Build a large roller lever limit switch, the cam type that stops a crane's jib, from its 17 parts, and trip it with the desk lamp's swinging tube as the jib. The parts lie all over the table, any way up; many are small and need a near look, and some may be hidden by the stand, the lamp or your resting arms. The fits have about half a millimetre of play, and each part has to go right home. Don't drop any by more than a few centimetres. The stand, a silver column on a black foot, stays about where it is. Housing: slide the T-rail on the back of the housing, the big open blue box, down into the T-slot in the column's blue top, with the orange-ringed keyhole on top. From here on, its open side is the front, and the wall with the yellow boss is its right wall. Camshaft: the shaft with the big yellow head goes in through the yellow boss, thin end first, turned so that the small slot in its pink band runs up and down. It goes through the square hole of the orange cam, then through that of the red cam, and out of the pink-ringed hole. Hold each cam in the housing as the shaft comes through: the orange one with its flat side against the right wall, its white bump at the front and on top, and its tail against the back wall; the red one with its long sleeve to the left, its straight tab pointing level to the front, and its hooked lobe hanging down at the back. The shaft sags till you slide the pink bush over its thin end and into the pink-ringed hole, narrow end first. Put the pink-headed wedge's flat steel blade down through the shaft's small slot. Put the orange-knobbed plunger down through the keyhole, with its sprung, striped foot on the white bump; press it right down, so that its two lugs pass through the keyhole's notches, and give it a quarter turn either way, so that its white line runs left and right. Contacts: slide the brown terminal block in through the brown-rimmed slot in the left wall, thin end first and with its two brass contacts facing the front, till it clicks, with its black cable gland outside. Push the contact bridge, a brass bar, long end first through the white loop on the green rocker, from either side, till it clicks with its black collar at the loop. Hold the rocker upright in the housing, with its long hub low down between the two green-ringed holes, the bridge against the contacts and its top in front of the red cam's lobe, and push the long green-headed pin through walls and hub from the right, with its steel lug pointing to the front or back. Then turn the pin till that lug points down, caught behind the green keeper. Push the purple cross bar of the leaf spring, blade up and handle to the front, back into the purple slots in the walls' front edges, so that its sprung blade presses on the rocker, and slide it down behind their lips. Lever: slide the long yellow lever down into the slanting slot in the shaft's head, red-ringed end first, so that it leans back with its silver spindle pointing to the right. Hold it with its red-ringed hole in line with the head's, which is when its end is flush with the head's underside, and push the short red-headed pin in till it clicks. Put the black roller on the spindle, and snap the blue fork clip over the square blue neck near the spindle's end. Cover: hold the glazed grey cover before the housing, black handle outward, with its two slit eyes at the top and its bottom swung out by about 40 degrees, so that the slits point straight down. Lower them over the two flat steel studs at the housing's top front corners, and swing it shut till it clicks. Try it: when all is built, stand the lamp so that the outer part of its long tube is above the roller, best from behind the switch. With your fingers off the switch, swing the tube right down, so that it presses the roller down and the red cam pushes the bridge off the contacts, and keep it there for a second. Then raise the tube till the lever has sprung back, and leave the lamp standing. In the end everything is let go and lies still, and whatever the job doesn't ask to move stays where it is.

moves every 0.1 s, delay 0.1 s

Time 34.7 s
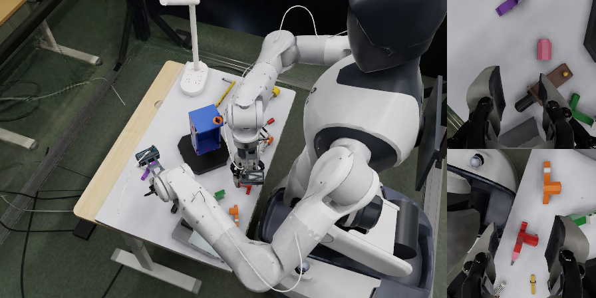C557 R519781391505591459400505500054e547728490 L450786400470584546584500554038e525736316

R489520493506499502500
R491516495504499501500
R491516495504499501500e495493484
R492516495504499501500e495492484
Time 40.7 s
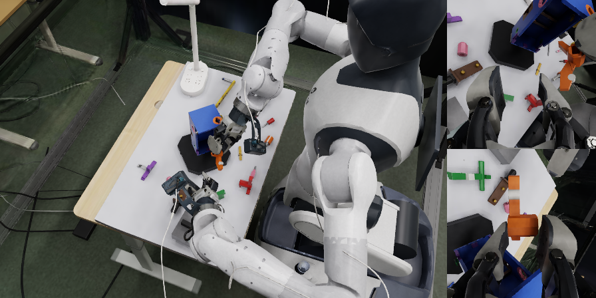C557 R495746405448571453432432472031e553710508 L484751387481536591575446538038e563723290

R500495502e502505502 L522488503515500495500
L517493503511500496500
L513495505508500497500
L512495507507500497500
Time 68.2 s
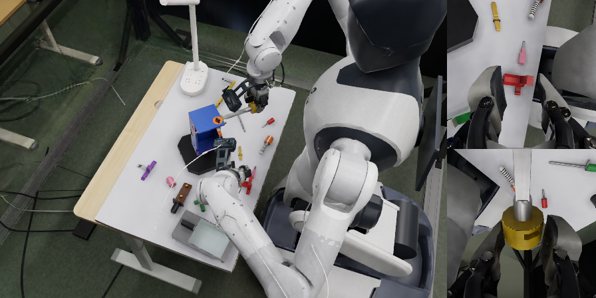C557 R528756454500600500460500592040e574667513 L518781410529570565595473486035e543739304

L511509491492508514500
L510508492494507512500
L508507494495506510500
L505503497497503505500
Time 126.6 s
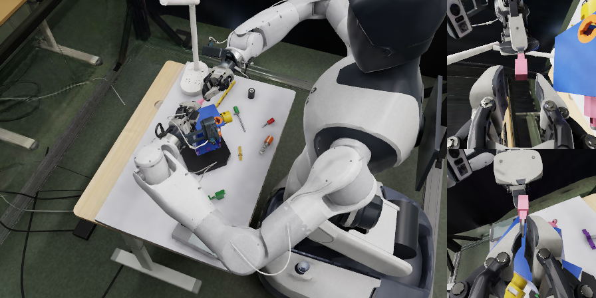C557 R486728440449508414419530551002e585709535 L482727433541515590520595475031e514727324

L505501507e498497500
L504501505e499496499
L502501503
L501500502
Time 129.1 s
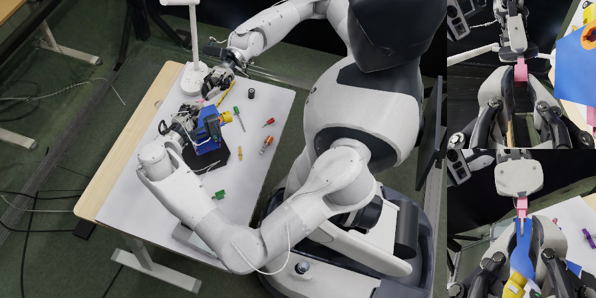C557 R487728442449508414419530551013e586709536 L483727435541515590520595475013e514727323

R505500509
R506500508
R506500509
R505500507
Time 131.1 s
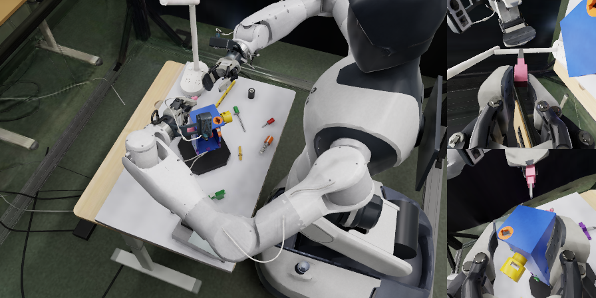C557 R491727449449508415419530551060e593709538 L477723435544527586498596471013e508720329

R500500500500500500505 L486495499496504519490
L488497498495504520490e493474503
L489497498494504519490e494473501
L489499497493503519490
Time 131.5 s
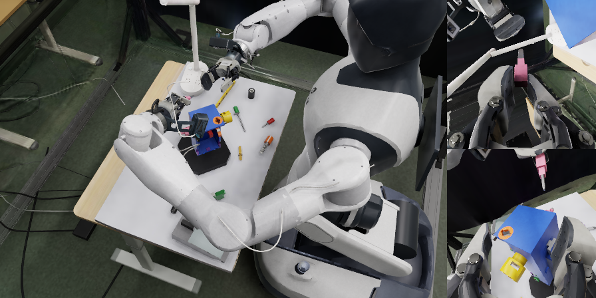C557 R491727449449508415419530551069e593709538 L472722434540543581471589466013e505712332

L490499497492504519490
L492499498492504519490
L494497499492504519490
L496499499491504518490e499474499
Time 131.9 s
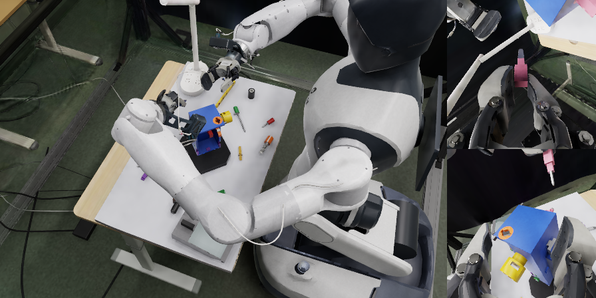C557 R491727449449508415419530551069e593709538 L468723433529562573447574459013e503704333

L496499499490504518490e500471499
L495502497488504518490
L497503497488504517490
L501504499488505515490
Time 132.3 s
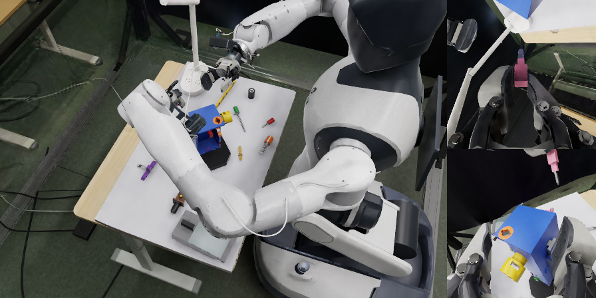C557 R491727449449508415419530551069e593709538 L466724432514579559427548452013e503694334

L503506499487505515490e501475504
L504510498486505514490e502472505
L504513495484505514490
L503517495484507511490
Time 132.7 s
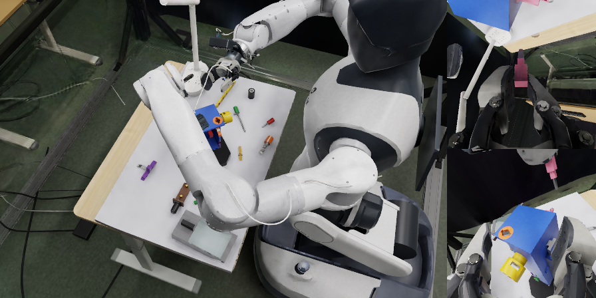C557 R491727449449508415419530551069e593709538 L466728431500591542417523450013e503687337

L503519495483509508490
L501520494486508505490e501480515
L501516496490506504490e503479510
L498513493492504504490
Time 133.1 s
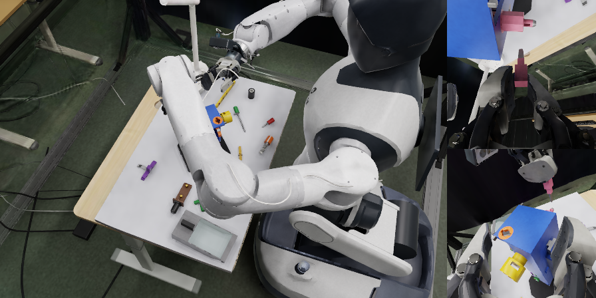C557 R491727449449508415419530551069e593709538 L468734429497597525410509456013e503682342

L500510496494503503490
L501509497495503502490
L501506499497502502490e504483505
L501505500e506480504
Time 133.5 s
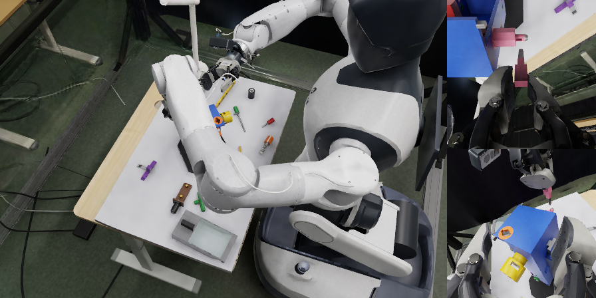C557 R491727449449508415419530551069e593709538 L468739428495598518409502460013e503679344

L500504498
L501506499
L502506501
L501504500e503490503
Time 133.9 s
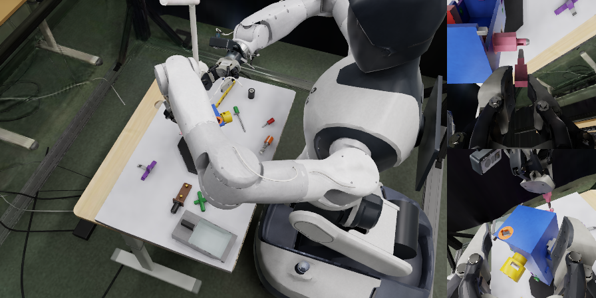C557 R491727449449508415419530551069e593709538 L468741428493598517408501460013e505674345

L500502500e503489503
L498499499
hold
hold
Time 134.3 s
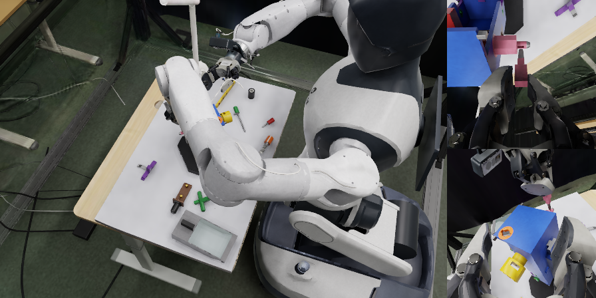C557 R491727449449508415419530551069e593709538 L469741427493598517408501460013e505672345

hold
L500501499
L501502498499500500490
L501502498
Le502494502
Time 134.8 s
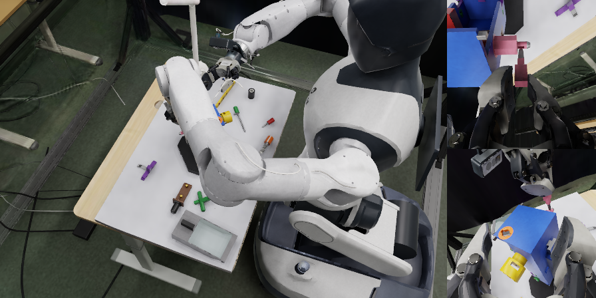C557 R491727449449508415419530551069e593709538 L469742427493598517408501460013e505672345

Le502494502
hold
hold
hold
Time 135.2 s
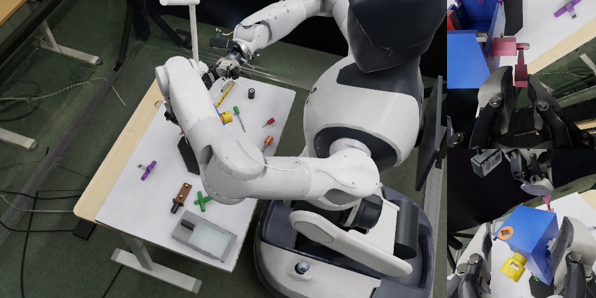C557 R491727449449508415419530551069e593709538 L469742427493598516408500460013e506670346

hold
L500501500
L500502500
L500503500
L500504500e503493502
L500504500e503492503
L499503499
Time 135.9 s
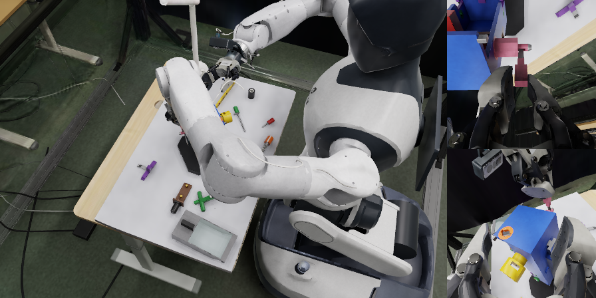C557 R491727449449508415419530551069e593709538 L469743428494598517408501460013e506670346

L500503499
L500503500
L500502500
hold
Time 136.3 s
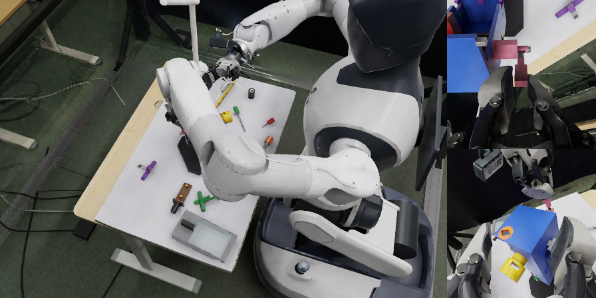C557 R491727449449508415419530551069e593709538 L469744428493598516408500460013e506669347

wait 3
L499503499501500500507
L500505499
L500506499
L500505499
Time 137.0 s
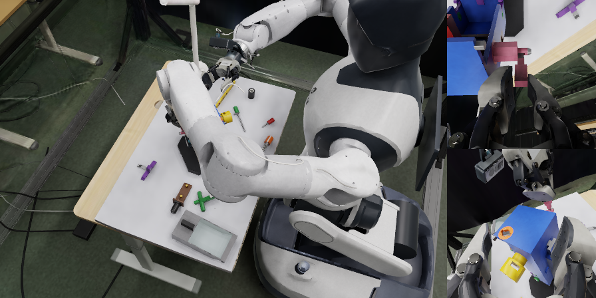C557 R491727449449508415419530551069e593709538 L469745428493598517408501460013e506669346

L500505499
L500506499
L500506499
L500506499e501497500
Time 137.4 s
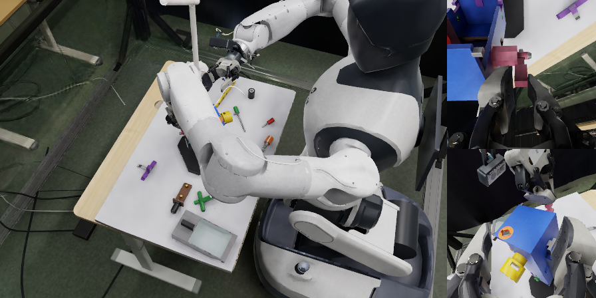C557 R491727449449508415419530551069e593709538 L469747428493598517408501460013e506670346

L500503500e502496500
hold
L501502499
L501502499
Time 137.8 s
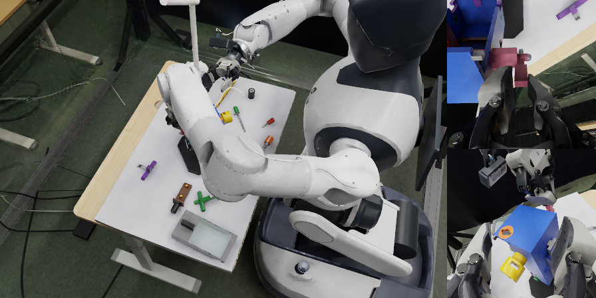C557 R491727449449508415419530551069e593709538 L469748428493598517408501460013e506669347

L501502499
L501502499
L501502499
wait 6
L501501499501500500514
L501501499501500500508
hold
hold
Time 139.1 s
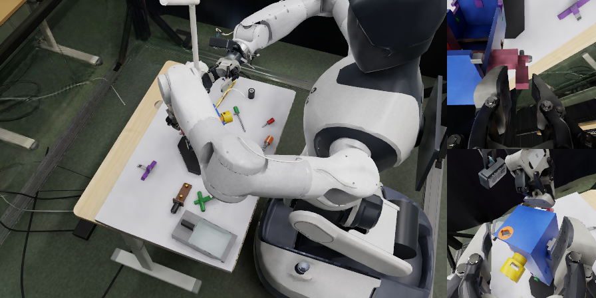C557 R491727449449508415419530551069e593709539 L469748428493598518408501460022e506669346

hold
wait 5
R512509498504498499467
R525518495509497497467
R530521494510497496477
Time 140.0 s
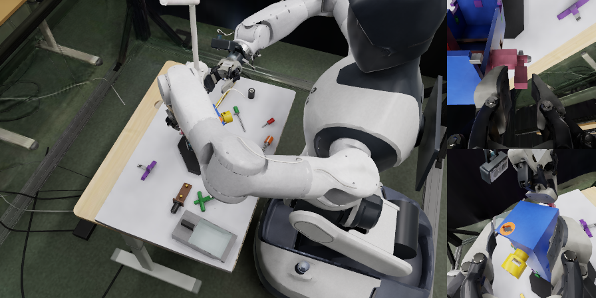C557 R496731448451514414419529551042e595708539 L469748427493598518408501460022e506670346

R529521494510496496494
R528524495511496496500
R526523496511497496500
R526524496511497496500
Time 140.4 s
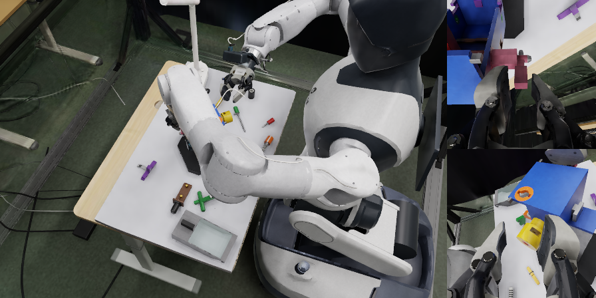C557 R506739446456528415418526551036e600708540 L469748427493598518408501460022e506670346

R526526497512496496500e510506502
R525526497511496496500e508507501
R523525497510497497500
R524528497511497497500
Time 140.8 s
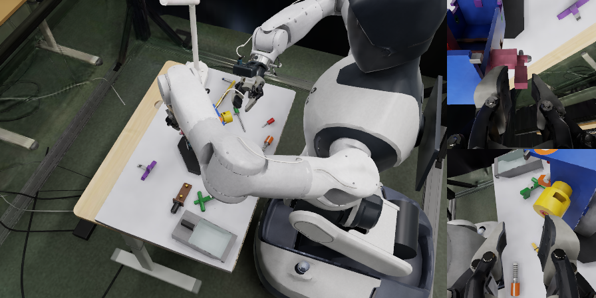C557 R517751445462546420417521551036e604709541 L469748427493598518408501460022e506670346

R524529497511497496500
R522529498511497497500
R521530499512497497500
R522530499511497497500
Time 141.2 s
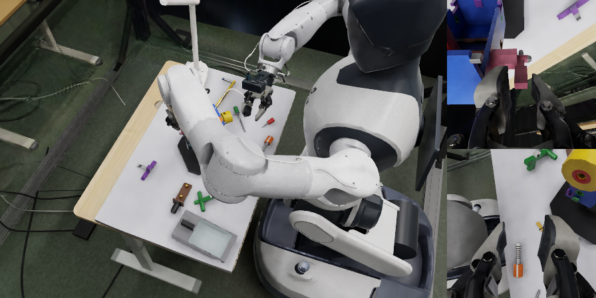C557 R524762445467559426416517551036e605709541 L469748427493598518408501460022e506670346

R521532499511497497500
R520534500511498497500
R519534500511498497500e495511499
R518534500511497498500e494513498
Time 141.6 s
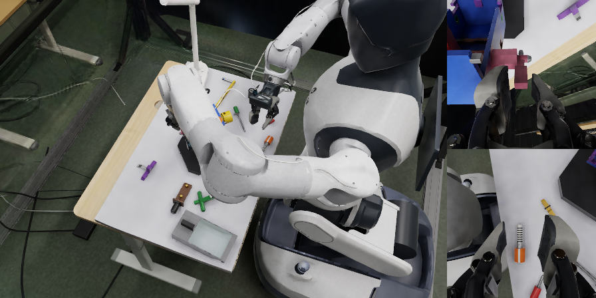C557 R533776446471573438415510551036e603711541 L469748427493598518408501460022e506670346

R516533500510498498500
R515531500509499498500
R511521500506499498500
R507518500505499498500
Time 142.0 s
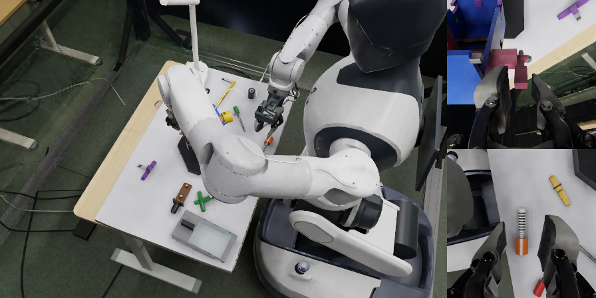C557 R537787447473580446414505550036e601714540 L469748427493598518408501460022e506670346

R504518502505499499500
R504518503504500499500
R503515503503500499500
R503512502503500499500
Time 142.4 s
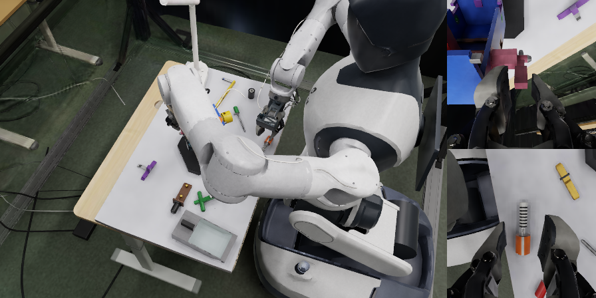C557 R539793447475583451413503550036e598716539 L469748427493598518408501460022e506670346

R502510501503500500500
R502509501
R503509501502500499500
R502509501503500499500
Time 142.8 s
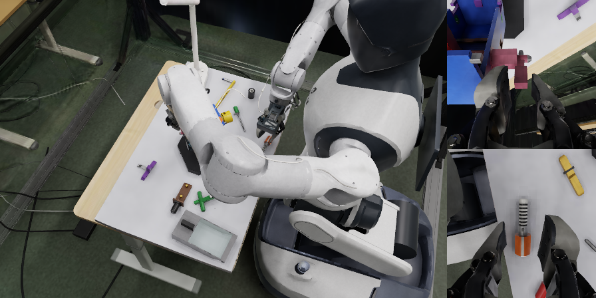C557 R539797448475585454413501550036e597717539 L469748427493598518408501460022e506670346

R501508501e498507499
R501505501e501507499
hold
hold
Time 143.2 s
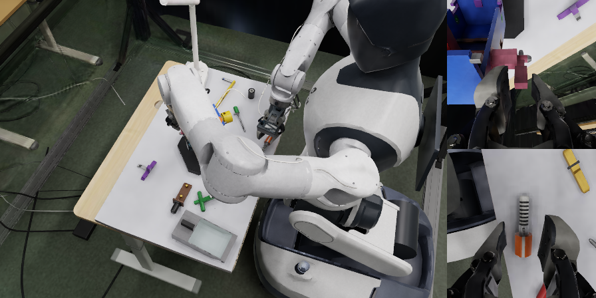C557 R540799448475586456413500550036e596718538 L469748427493598518408501460022e506670346

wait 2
R497508496500501500492
R495516493500501500492
R496519490500500500494
R497519491
